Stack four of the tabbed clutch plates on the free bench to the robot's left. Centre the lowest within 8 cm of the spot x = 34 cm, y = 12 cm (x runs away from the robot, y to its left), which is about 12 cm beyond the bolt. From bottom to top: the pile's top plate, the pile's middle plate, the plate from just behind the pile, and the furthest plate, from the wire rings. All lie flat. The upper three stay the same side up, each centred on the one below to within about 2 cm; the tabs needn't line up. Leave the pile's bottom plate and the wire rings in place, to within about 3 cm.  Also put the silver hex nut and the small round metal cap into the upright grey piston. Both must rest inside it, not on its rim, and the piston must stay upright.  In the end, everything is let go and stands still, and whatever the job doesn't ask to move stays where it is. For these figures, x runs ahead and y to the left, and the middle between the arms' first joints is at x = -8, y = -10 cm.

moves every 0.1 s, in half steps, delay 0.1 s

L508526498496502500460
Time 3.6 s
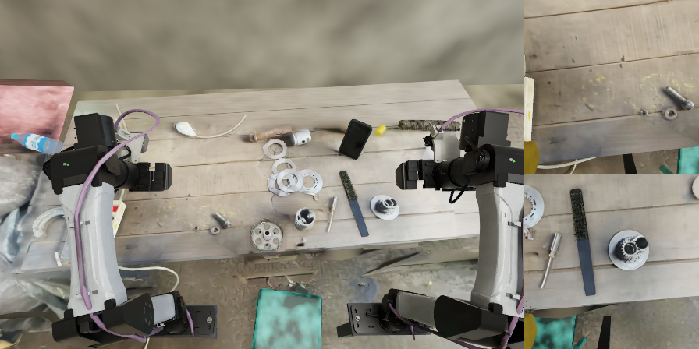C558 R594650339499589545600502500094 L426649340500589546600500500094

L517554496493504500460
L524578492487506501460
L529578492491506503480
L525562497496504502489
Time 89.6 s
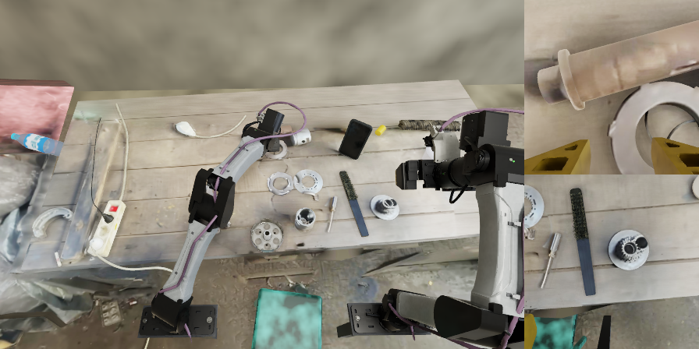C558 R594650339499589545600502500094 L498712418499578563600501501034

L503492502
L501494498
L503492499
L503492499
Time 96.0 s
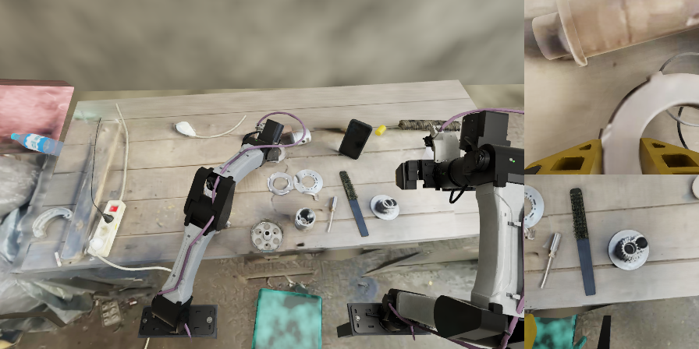C558 R594650339499589545600502500094 L496715411497579561600502502021

L444422461508492498490
L429450445503492499490
L420446454508492498490
L422434466515492495490
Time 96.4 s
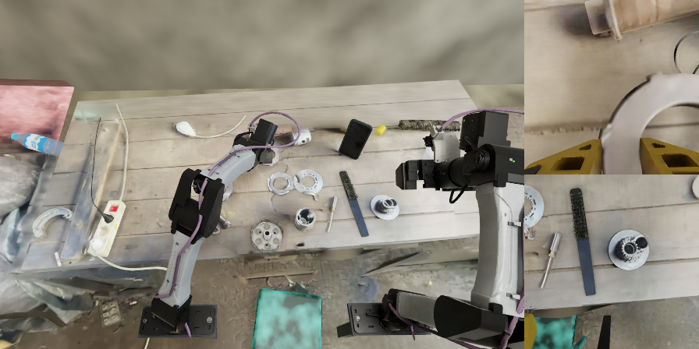C558 R594650339499589545600502500094 L488710401495581558600504504021

L427428470519492493490
L457428489520496491490
L458436487517498492490
L454444480516498494490
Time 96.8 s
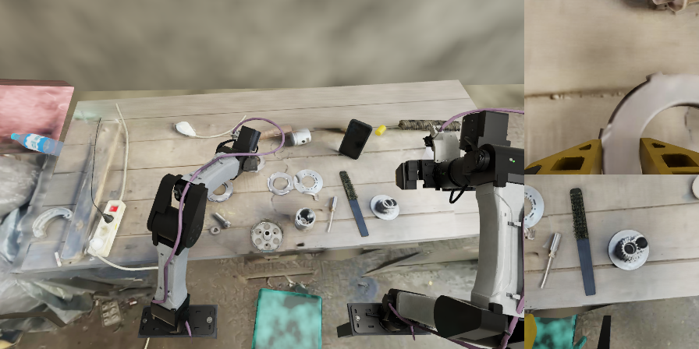C558 R594650339499589545600502500094 L477708394492581558600504509021

L438452463513498494490
L453448477513498494490
L454444482516500494490
L454446480516500494490
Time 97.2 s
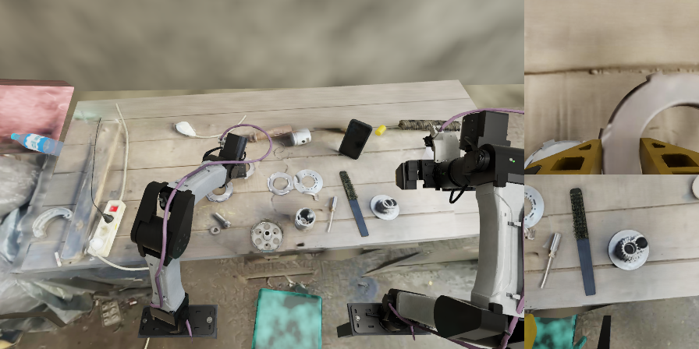C558 R594650339499589545600502500094 L467707387491580559599503511021

L440454464513500494490
L455454478513498494490
L455456481515500495490
L455464478515500495490
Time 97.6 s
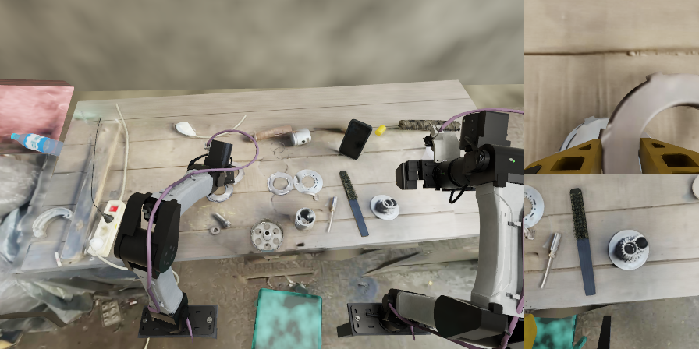C558 R594650339499589545600502500094 L459706381490580559599503513021

L443474463512500496490
L448494474512498496490
L466506490514500497490
L486514503514502497490
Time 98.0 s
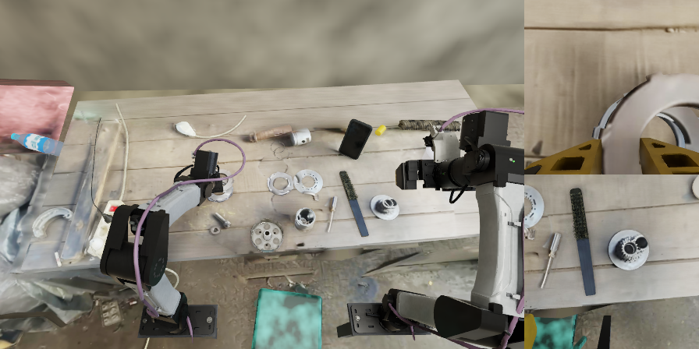C558 R594650339499589545600502500094 L449709373489580559599502516021

L495510508515502495490
L496506517515500495490
L498508518512500496490
L501510517509502497490
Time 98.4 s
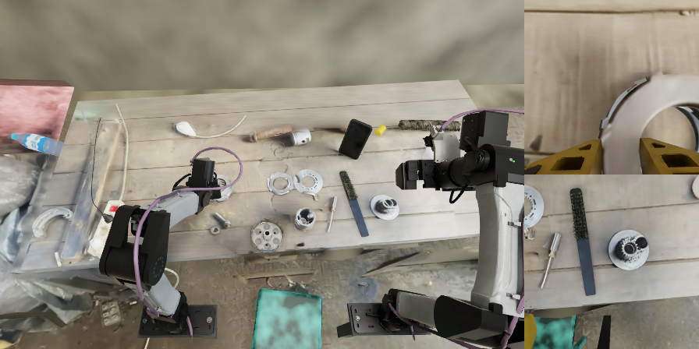C558 R594650339499589545600502500094 L448713371489579561599502516021

L502508516508502498490
L500504514507502497490
L500502514507500497490
L500504512507500497490
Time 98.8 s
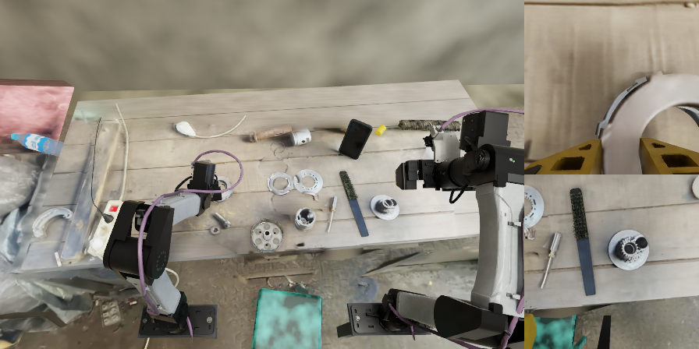C558 R594650339499589545600502500094 L448717372490578561599501515021

L499506509507500497490
L499502509506500499490
L500494512506500499490
L500488512507500497490
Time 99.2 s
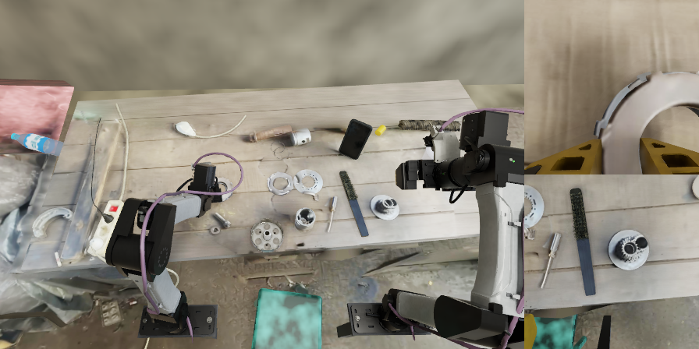C558 R594650339499589545600502500094 L448720372490578561599501515021

L500486512507500497490
L500486512507500497490
L499488509
L499488509
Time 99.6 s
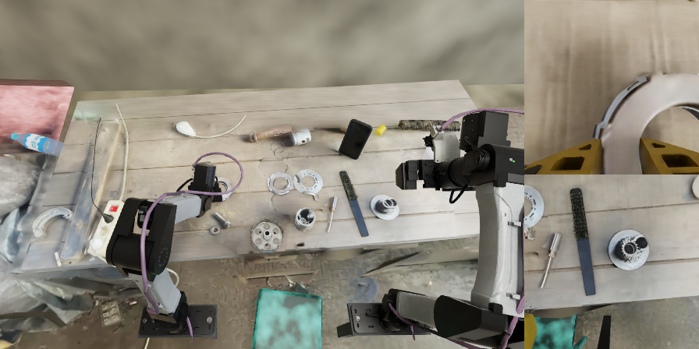C558 R594650339499589545600502500094 L448720372490578562599501515021

L499488509
L499488509
L499488509
L499488509
L499488509
L499490509
L500490507
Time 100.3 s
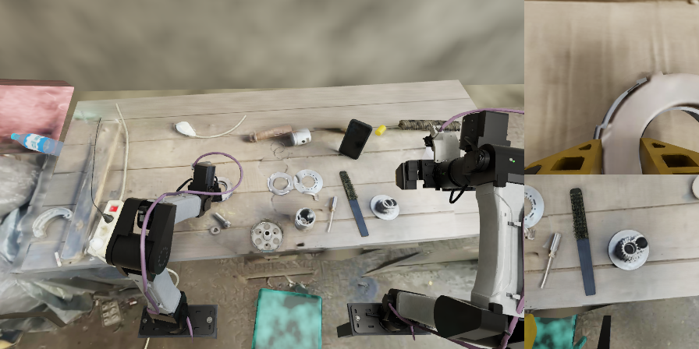C558 R594650339499589545600502500094 L448719373490577563599500515021

L501490506
L502492504
L502492504
L502492504
L501492503
L501492503
L502492504
L501492503
L501492503
L501492503
L501492503
L501494503
L501496503
L501498503
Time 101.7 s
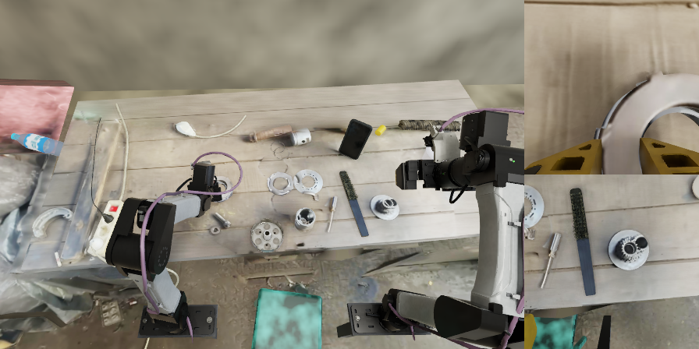C558 R594650339499589545600502500094 L448719373491577563599500515021

hold
hold
hold
L500500500499500502514
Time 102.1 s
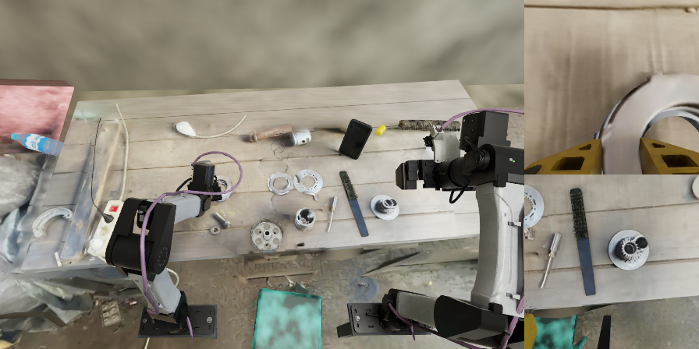C558 R594650339499589545600502500094 L448719373491576564599499515021

L500498500499500502508
L500496500499500502507
L500494500
L500490500
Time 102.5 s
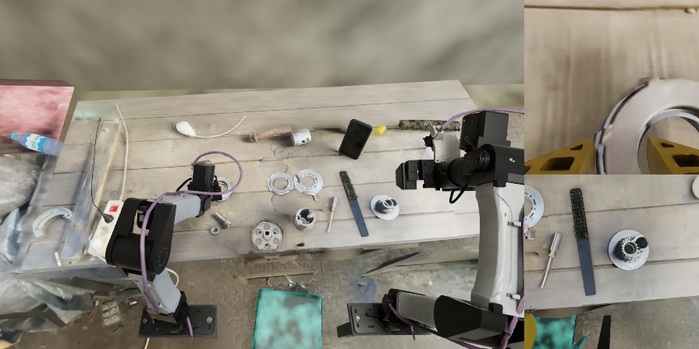C558 R594650339499589545600502500094 L448719373491576564599499515029

L500486500
L500464500
L501440498
L499402502500500500520
L496378502502500501520
